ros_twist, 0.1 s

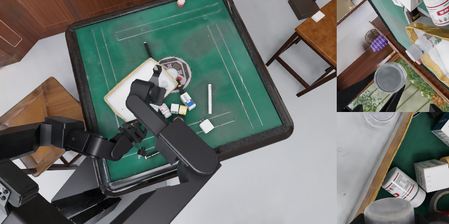R 476 -3 143, 26 -5 -96, 31 -94 13, 36. L 370 -22 146, 95 -3 -31, -23 62 -75, 48. Camera 292 -211 926, 20 16 -97, 60 -80 -1

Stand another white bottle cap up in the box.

right_twist: {linear: {x: 0.000, y: 0.000, z: 0.000}, angular: {x: 0.00, y: 0.00, z: 0.00}}
right_gripper: {position: 0.030}
left_twist: {linear: {x: 0.083, y: -0.010, z: -0.016}, angular: {x: -0.02, y: -0.03, z: 0.00}}
left_gripper: {position: 0.048}
